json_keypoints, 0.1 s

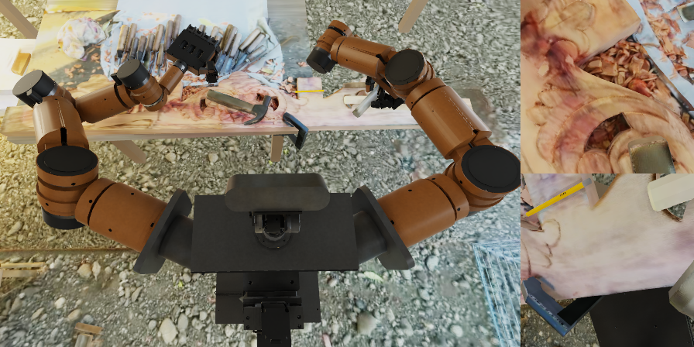R 465 -408 93, 3 35 -94, 86 48 20, 27, tips -97 -76 147, -102 -120 146, -65 -120 140, -37 -90 43, -19 -109 35. L 591 211 114, 4 -5 -100, 99 15 4, 23, tips -96 81 142, -86 102 145, -61 116 141, -37 90 42, -18 109 36. Camera -152 24 1037, 32 0 -95, -1 -100 -1
{"right": {"points": [462.3, -449.6, 205.7, 445.1, -419.1, 88.4, 485.7, -396.4, 98.0], "thumb": [-96.8, -75.8, 147.2], "index": [-101.9, -120.5, 146.1], "middle": [-64.8, -119.7, 139.7], "ring": [-37.3, -90.4, 42.5], "little": [-18.8, -108.8, 35.1]}, "left": {"points": [586.3, 216.3, 233.6, 612.6, 214.0, 114.6, 570.3, 207.7, 113.0], "thumb": [-96.0, 80.6, 142.4], "index": [-86.1, 101.8, 144.7], "middle": [-60.9, 115.8, 141.1], "ring": [-36.8, 90.2, 42.5], "little": [-17.9, 108.7, 35.8]}}

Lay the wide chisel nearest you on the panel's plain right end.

{"right": {"points": [418.0, -468.5, 195.8, 419.5, -428.8, 80.3, 463.5, -424.3, 91.4], "thumb": [-96.7, -75.7, 147.2], "index": [-101.7, -120.3, 146.2], "ring": [-37.1, -90.4, 43.4], "little": [-18.7, -108.9, 35.5]}, "left": {"points": [586.2, 216.2, 233.8, 612.2, 213.7, 114.8, 570.8, 207.6, 113.3], "thumb": [-96.1, 80.6, 142.4], "index": [-86.4, 102.3, 145.0], "middle": [-61.3, 116.4, 141.4], "ring": [-37.2, 90.6, 42.2], "little": [-18.0, 108.9, 35.7]}}
